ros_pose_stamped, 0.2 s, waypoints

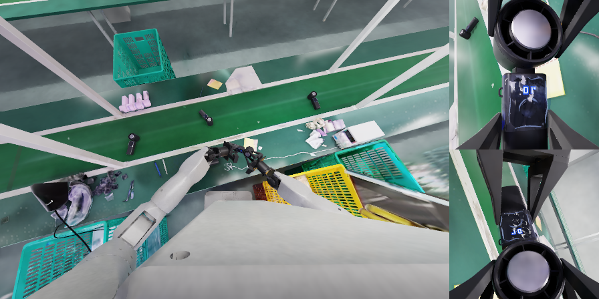R 392 -96 181, 76 63 -17, 42 -26 87, 54. L 427 -30 168, 31 -81 -50, -69 16 -71, 40. Base. Camera 162 58 918, 33 -1 -94, 0 -100 1
right_pose: {position: {x: 0.3922, y: -0.0961, z: 0.1814}, orientation: {x: 0.483, y: 0.595, z: 0.630, w: 0.126}}
right_gripper: {position: 0.0542}
left_pose: {position: {x: 0.4272, y: -0.0297, z: 0.1683}, orientation: {x: 0.412, y: -0.760, z: 0.498, w: 0.063}}
left_gripper: {position: 0.0397}
base: {forward: 0.0000, left: 0.0000, turn_left: 0.000}

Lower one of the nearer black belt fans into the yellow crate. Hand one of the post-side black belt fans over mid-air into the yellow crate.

right_pose: {position: {x: 0.3894, y: -0.0992, z: 0.1703}, orientation: {x: 0.487, y: 0.602, z: 0.619, w: 0.127}}
right_gripper: {position: 0.0129}
left_pose: {position: {x: 0.4278, y: -0.0317, z: 0.1729}, orientation: {x: 0.414, y: -0.760, z: 0.497, w: 0.062}}
left_gripper: {position: 0.0623}
base: {forward: 0.0000, left: 0.0002, turn_left: 0.002}
